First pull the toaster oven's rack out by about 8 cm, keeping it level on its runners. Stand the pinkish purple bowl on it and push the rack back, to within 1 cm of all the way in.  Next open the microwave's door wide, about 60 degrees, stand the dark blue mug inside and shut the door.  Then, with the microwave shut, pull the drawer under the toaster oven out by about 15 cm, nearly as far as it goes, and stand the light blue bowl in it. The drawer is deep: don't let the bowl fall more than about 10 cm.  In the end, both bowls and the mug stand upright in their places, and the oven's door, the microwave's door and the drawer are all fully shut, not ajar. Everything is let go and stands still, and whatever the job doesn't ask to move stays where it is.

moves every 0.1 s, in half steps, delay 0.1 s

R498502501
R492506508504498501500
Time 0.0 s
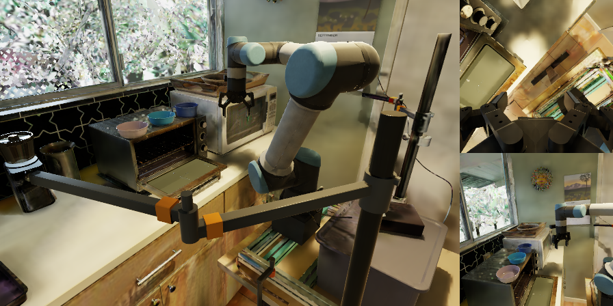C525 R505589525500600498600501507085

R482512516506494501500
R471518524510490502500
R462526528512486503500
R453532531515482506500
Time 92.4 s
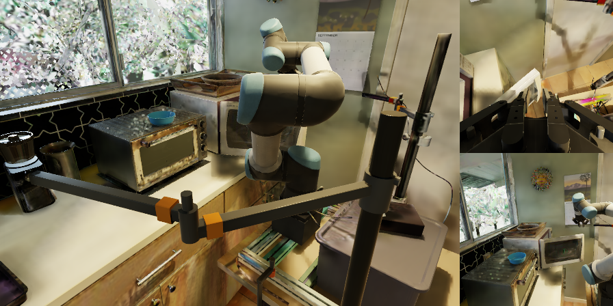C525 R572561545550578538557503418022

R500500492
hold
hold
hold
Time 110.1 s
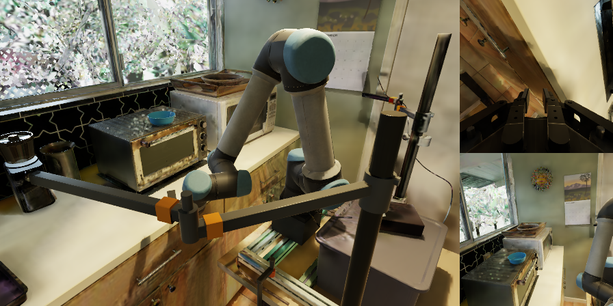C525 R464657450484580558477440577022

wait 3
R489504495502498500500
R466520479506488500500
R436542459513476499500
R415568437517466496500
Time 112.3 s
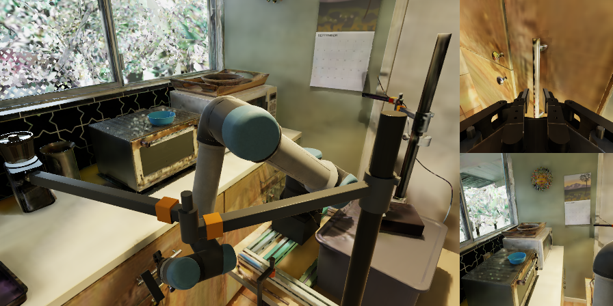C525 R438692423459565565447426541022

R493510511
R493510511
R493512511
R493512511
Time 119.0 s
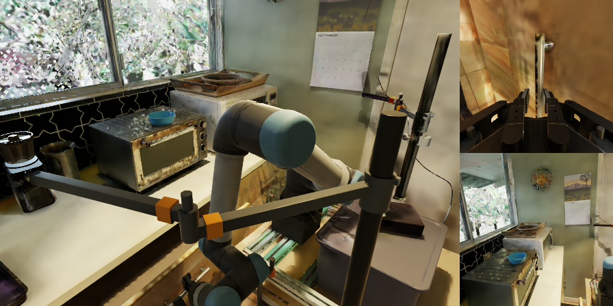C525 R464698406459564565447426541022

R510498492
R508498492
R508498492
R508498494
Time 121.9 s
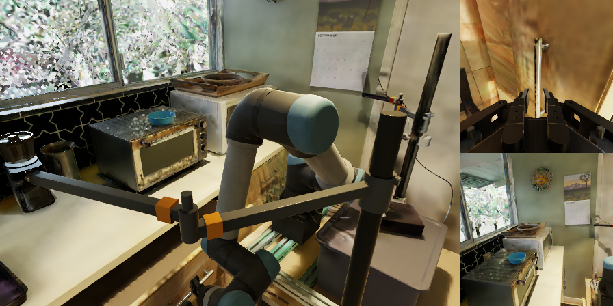C525 R471691397460565565447426541022

hold
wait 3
R493480502
R482432514495500497500
R474378531492500492500
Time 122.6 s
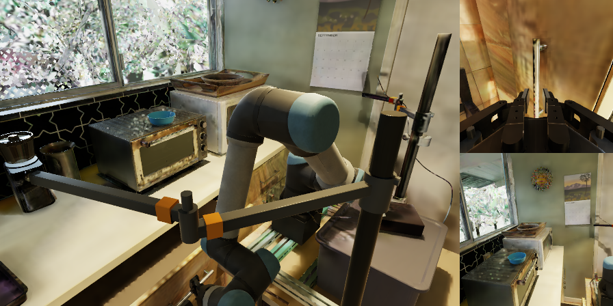C525 R471689397460565564447426541022

R474348547488498491500
R481358551490498491500
R492400541491498494500
R497454520
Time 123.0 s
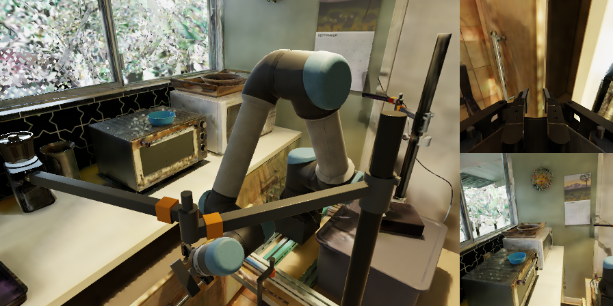C525 R467664404462571559443432545022

R500492506
R501504502
R501504504
R501502502
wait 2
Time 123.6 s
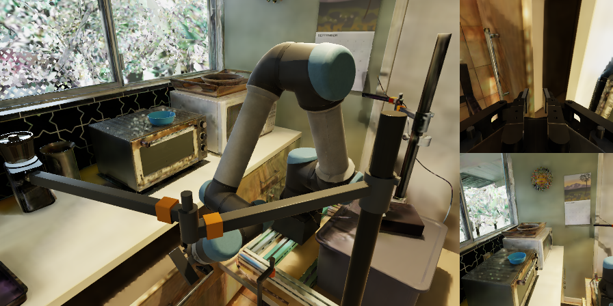C525 R466660406463572558442433546022

R497498505498502500500
R481490518494510499500
R461474540488520497500
R441458562481532495500
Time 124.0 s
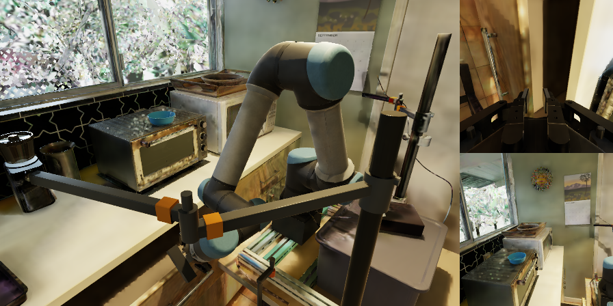C525 R466660407464573558442434548022

R428440583475542494500
R420422604468550494500
R419404626464556497500
R427390644459560500500
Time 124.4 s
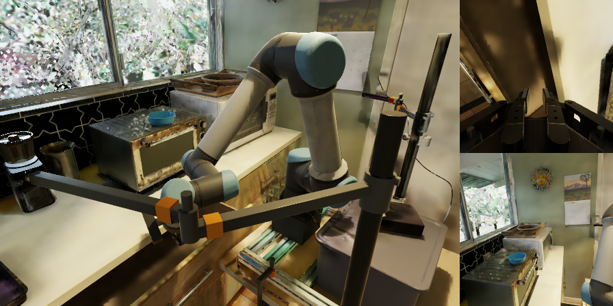C525 R454651421481582554454445570022

R438376656458564504500
R455364664457566506500
R473354666458566510500
R492350665459564514500
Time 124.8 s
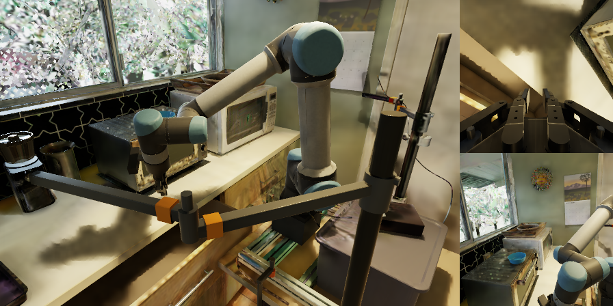C525 R442629449498594533488467594022

R510350655463562517500
R525356638467556518500
R534364618471552517500
R537380598475544518500
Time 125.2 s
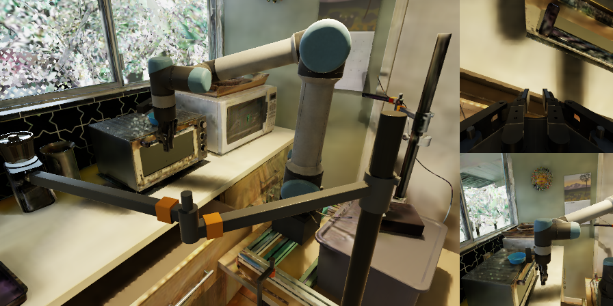C525 R443599480497600507532494594022

R536400577482536516500
R530424555486526513500
R519452530492516508500
R509476513497508503500
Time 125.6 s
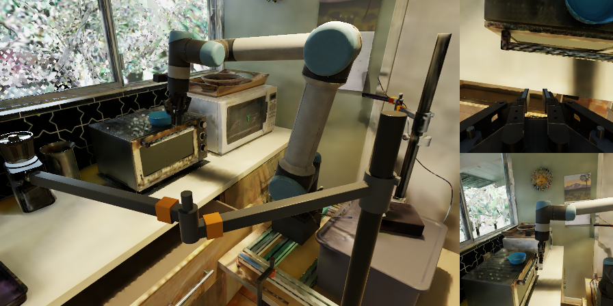C525 R449583494488599497552509585022

R503492503
hold
hold
hold
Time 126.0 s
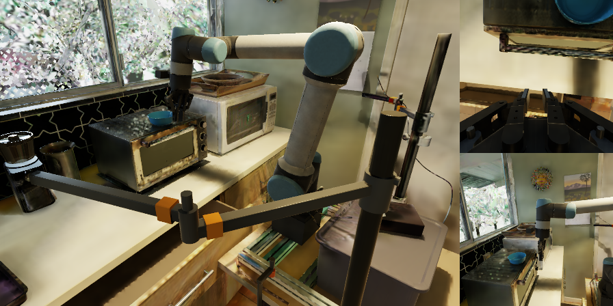C525 R450581495487599497554510584022

R485498525497502503500
R452498593491508512500
R421500684488512524500
R418504752488516530500
R443508760492516531500
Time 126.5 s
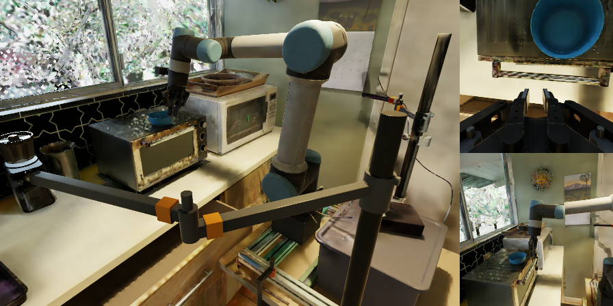C525 R441581516477597492556520580022

R472508693494512523500
R491506595497506512500
R498502524
hold
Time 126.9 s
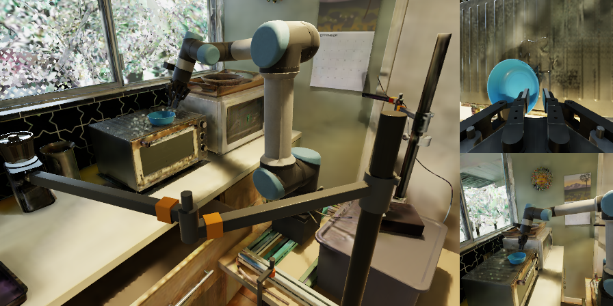C525 R435582546465593491559530576022

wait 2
R498508501
R495516503
R494520500
R494518499
R495518497
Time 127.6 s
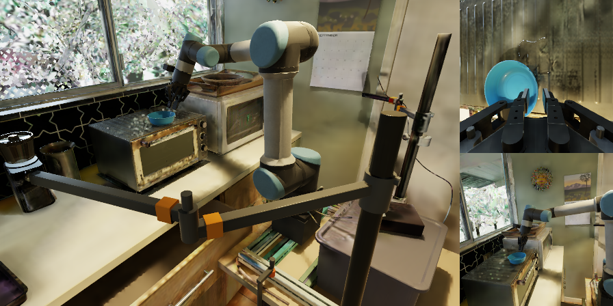C525 R435584546465593491559529576022

R496518499
R497518497
R497516497
R495516497
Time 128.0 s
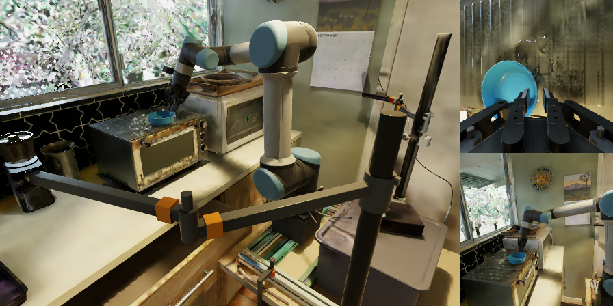C525 R434586546465593491559530576022

R495514497
R497512497
R499512498
R499512498
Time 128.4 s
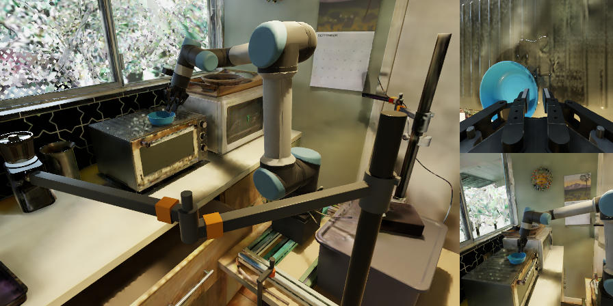C525 R433588546464593491559530576022

R497512497
R497510497
R497510497
R499510498
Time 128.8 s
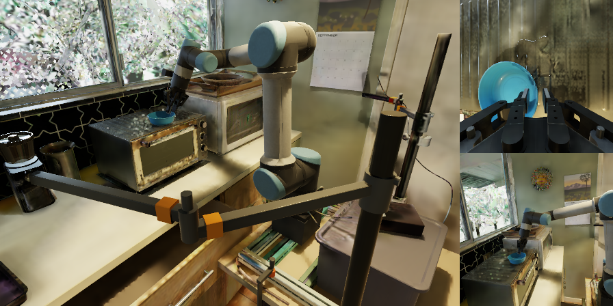C525 R433589546464593491559530576022

R499510498
R499510498
R497510497
R497512497
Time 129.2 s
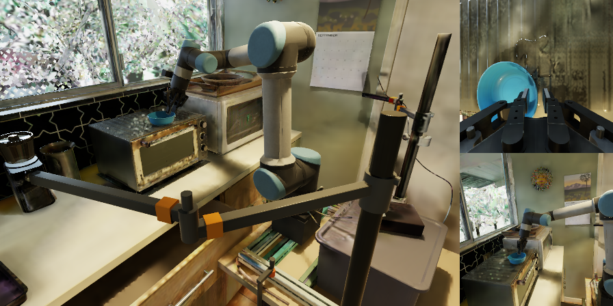C525 R433590546464593491559530576022

R499512498
R499512498
R499510498
R499508498
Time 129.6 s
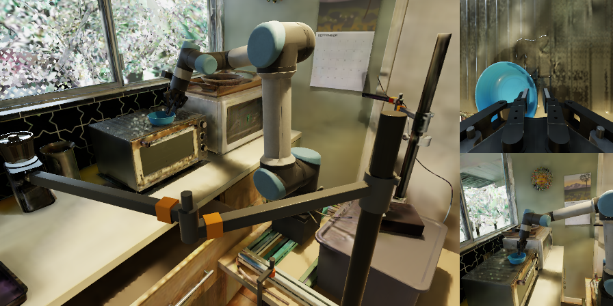C525 R432591546465593491559530576022

R499506496
R499506496
R500506498
R500504500
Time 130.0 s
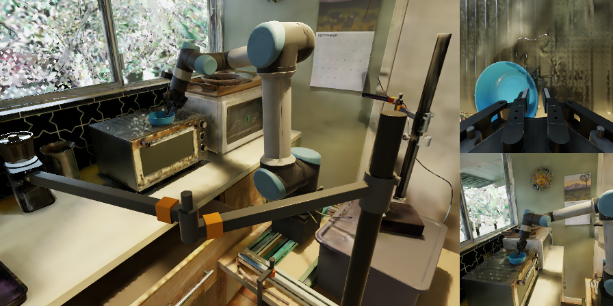C525 R432591546465593491559530575022

hold
hold
hold
R500500500500500500478
R500500500500500500478
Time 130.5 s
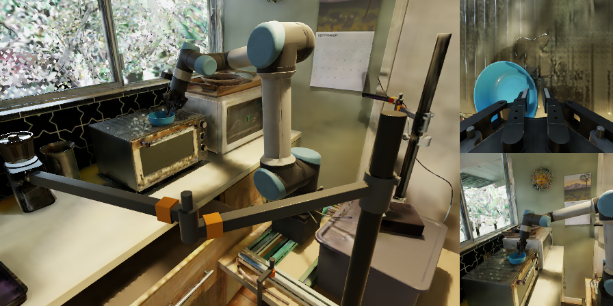C525 R432592546465593491559530576022

R500500500500500500479
R500500500500500500494
hold
hold
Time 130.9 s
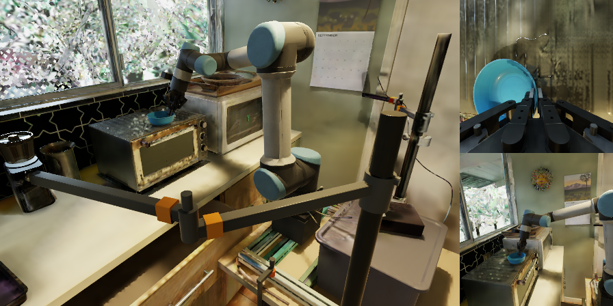C525 R432592546465593491559529576004

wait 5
R500488498
R502476499
R503466497
R502472499
R507472496
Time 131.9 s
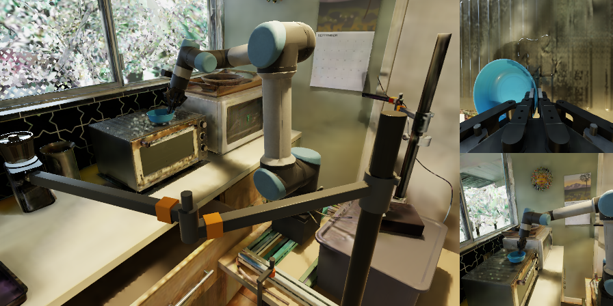C525 R432589545465593491559530575004

R512472493
R517466488
R512474493
R507482498
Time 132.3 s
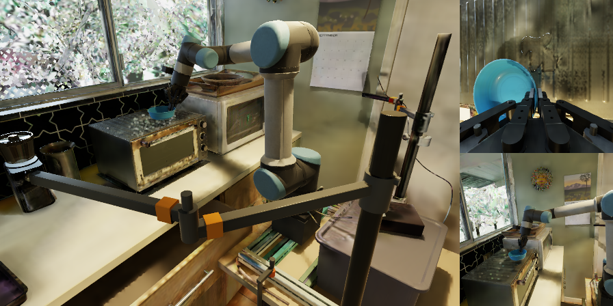C525 R434585544465593490559530575004

R501492502
R501492502
R500492502
R500494502
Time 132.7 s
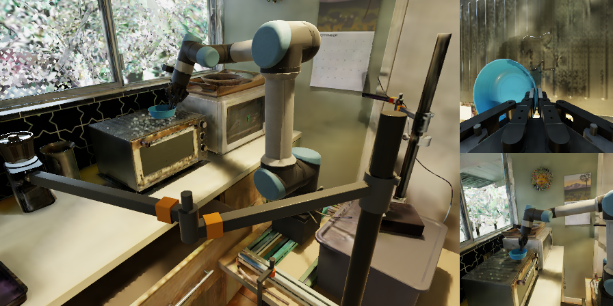C525 R435584543465593491559529575004

R500496500
hold
hold
hold
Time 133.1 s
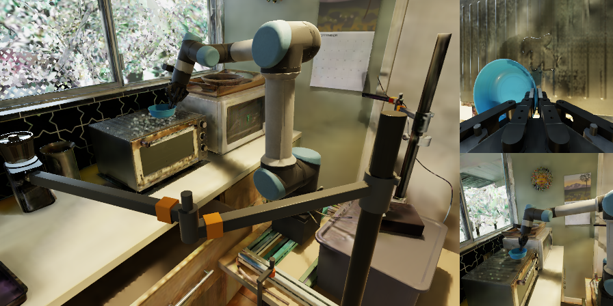C525 R435583543465593491559529576004

hold
R499502463500498498496
R502506369
R521516254501494496496
R554532179501494496496
R546524285501494496496
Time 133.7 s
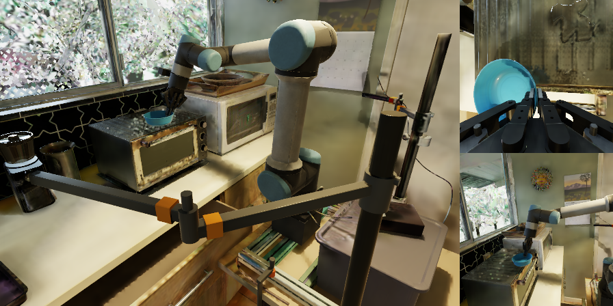C525 R437585515467594490557528577004

R568534303502496499496
R580540320
R587544320502496500496
R540520423
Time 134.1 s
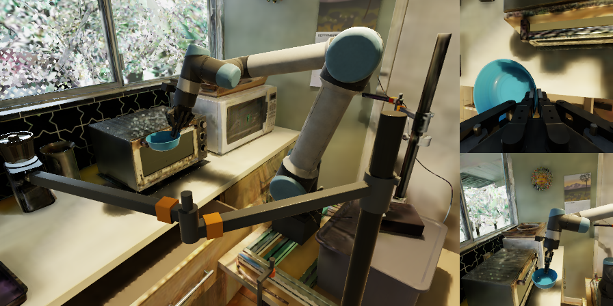C525 R451592475468594490556527578004

R511506482
hold
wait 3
R496510499
R489528495
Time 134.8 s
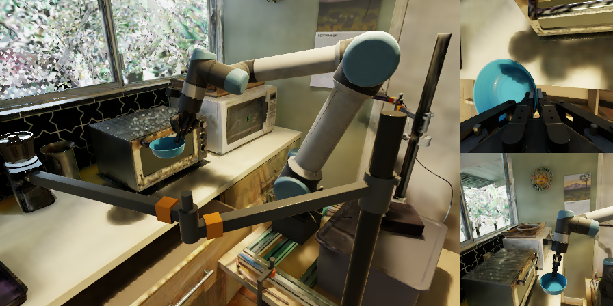C525 R454594469468594490555527579004

R479554486
R473580477
R469602466500502500496
R474620454
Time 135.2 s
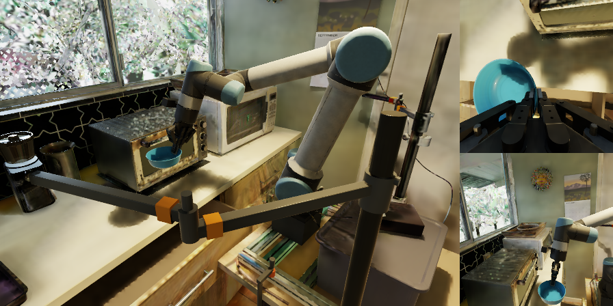C525 R450604467468594490555527579004

R481632444500504500496
R493638436
R507638430500504502496
R524630428
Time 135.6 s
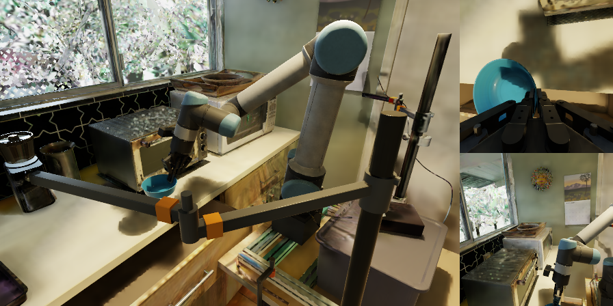C525 R447628456467594491557527578004

R536620429500504502496
R543604435
R545588443498504501496
R545568453
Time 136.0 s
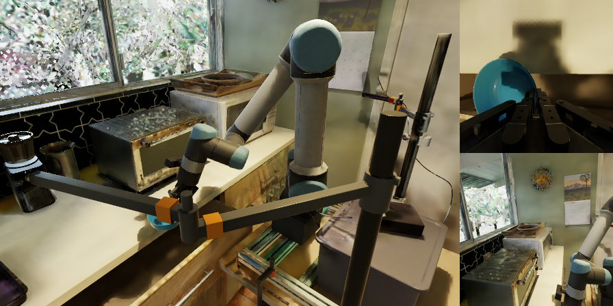C525 R453649444465593492558528577004

R538550464
R524530477
R511514490
R504504499
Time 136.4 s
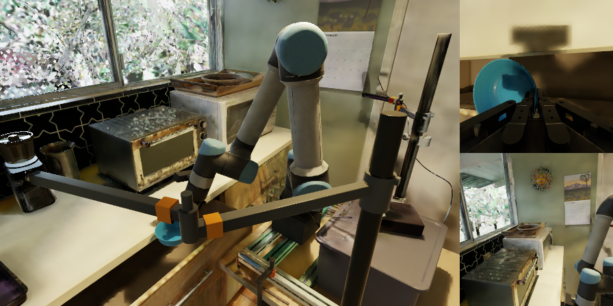C525 R459657438465593491558529576004

hold
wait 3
R500514500
R500526500
R500534502
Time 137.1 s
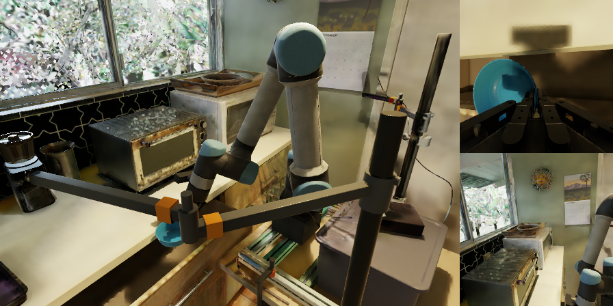C525 R459658438465593491558529576004

R500524502
R498524501
R498526500
R500534502
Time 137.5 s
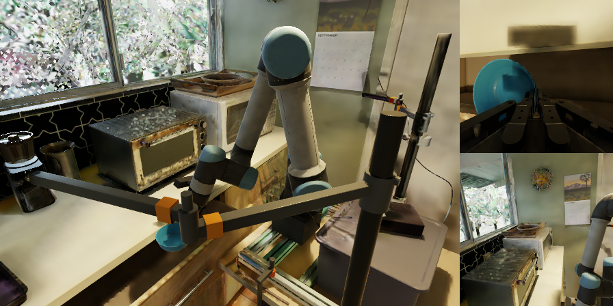C525 R459663438465593491558529576004

R500524502
R500524502
R498526500
R498534501
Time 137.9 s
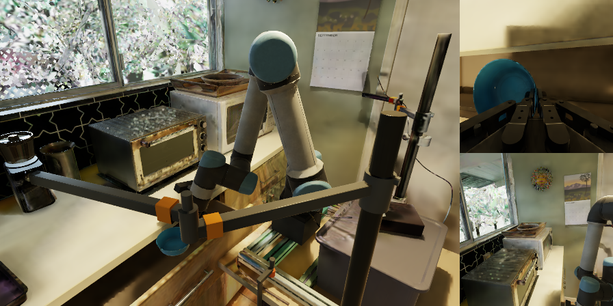C525 R459668439465593491558529576004

R498524501
R498524501
R498526501
R496534501
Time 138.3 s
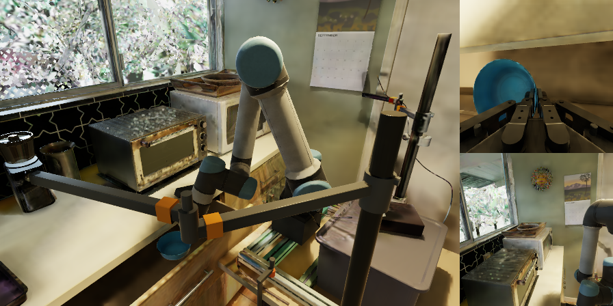C525 R459673439465593491558529576004

R496522501
R493522504
R490524506
R488532507
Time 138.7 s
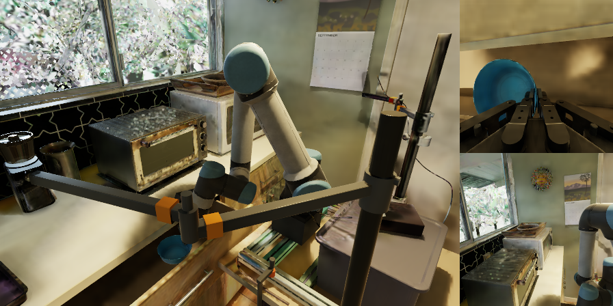C525 R458677439465593491558529576004

R490522506
R490520508
R488522507
R485530509
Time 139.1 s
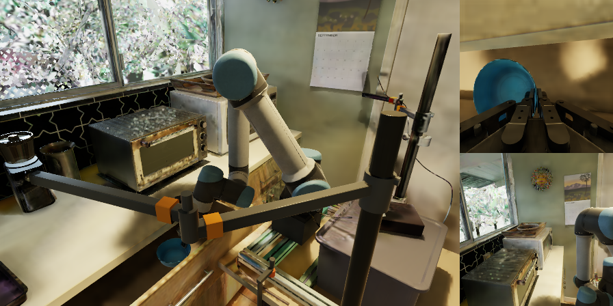C525 R457681440465593491558529576004

R490522508
R492522506
R495524503
R495534503
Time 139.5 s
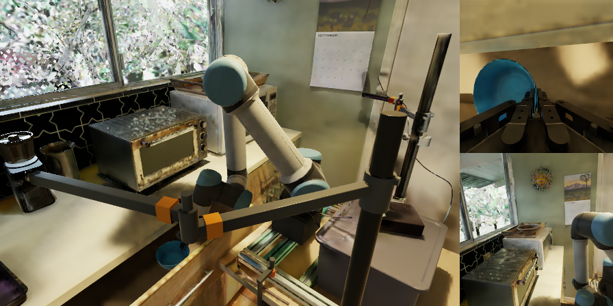C525 R455686441465593491558529576004

R496524501
R496524501
R498526501
R498534501
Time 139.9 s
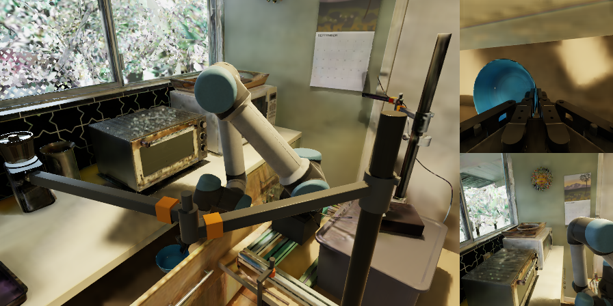C525 R455691442465593491558529576004

R498524500
R498522500
R498524500
R498530500
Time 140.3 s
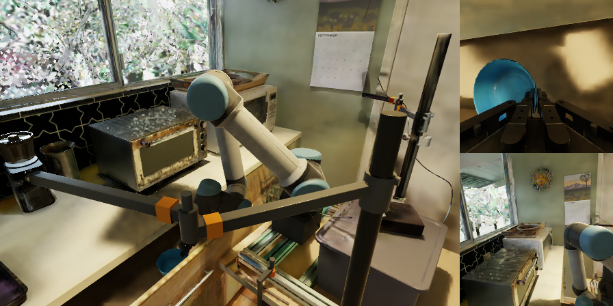C525 R455696442465593491558529576004

R498526500
R498522500
R498520500
R498520500
